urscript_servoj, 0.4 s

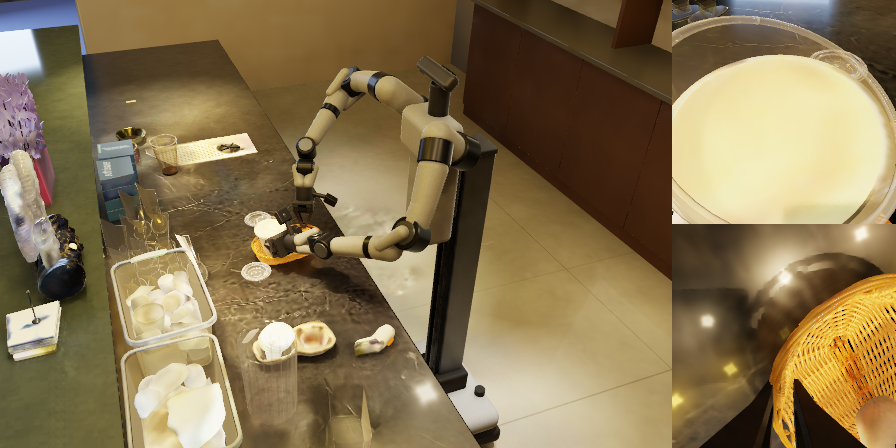R joints -38 75 -63 -117 -47 -24 -41, 340 -196 52, 11 24 -97, 41 87 26, 12. L joints -32 25 -65 -86 33 0 -12, 461 -119 73, 38 -85 -36, -91 -40 1, 67. Camera 831 1502 1261, -28 -78 -56, -94 34 0
servoj([-0.6639, 1.3126, -1.1018, -2.0380, -0.8146, -0.4214, -0.7187]) # right
rq_move(221) # right
servoj([-0.5549, 0.4326, -1.1427, -1.4990, 0.5801, -0.0047, -0.2020]) # left
rq_move(64) # left

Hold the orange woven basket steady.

rq_move(249) # right
servoj([-0.5410, 0.4211, -1.1357, -1.4721, 0.5679, -0.0219, -0.2163]) # left
rq_move(94) # left
